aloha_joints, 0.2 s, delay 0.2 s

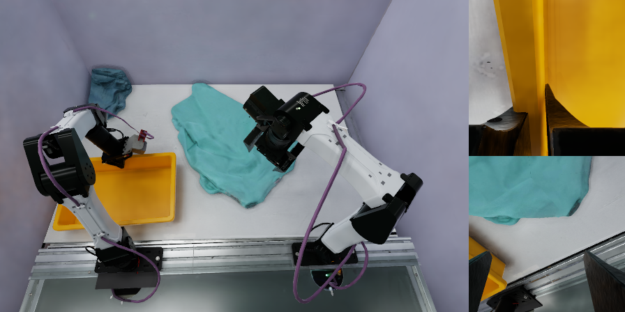R joints 41 89 97 -85 14 82, 230 -109 238, 33 -3 -94, -63 -75 -19, 83. L joints 15 113 82 -69 17 103, 320 376 45, -9 -32 -94, -99 -6 12, 5. Camera -121 -5 853, 50 -3 -86, -3 -100 1
[0.264, 1.969, 1.427, -1.205, 0.292, 1.789, 0.06, 0.722, 1.549, 1.696, -1.478, 0.247, 1.425, 1.00]

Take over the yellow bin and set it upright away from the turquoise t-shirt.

[0.263, 2.021, 1.429, -1.230, 0.290, 1.835, 0.58, 0.712, 1.541, 1.674, -1.492, 0.224, 1.408, 1.00]
